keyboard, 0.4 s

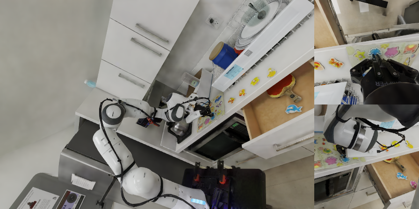R -223 540 965, 2 99 17, -83 -7 56, 11. Camera 567, -32 16 93, 46 89 0

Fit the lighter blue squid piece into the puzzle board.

> z15
